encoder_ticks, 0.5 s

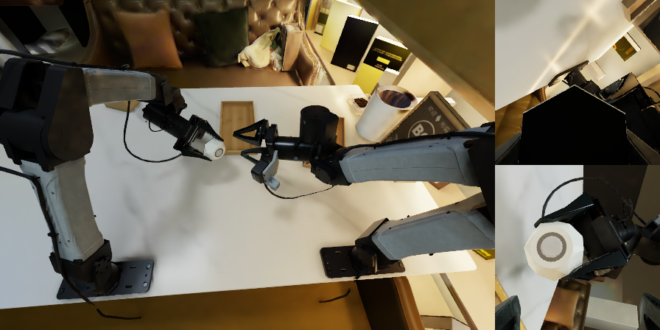R joints 32 82 29 38 -38 -105, 263 -22 165, 32 93 -21, -2 22 97, 79. L joints -18 119 88 -74 64 -32, 288 58 127, -39 -82 -42, 56 -57 60, 61. Camera -77 -2 559, 57 -6 -82, -7 -100 2
2413,2976,2374,2477,1616,856,79,1844,3408,3050,1207,2777,1689,61

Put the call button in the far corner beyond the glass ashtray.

2414,3006,2365,2500,1589,874,80,1847,3388,3044,1208,2786,1687,47
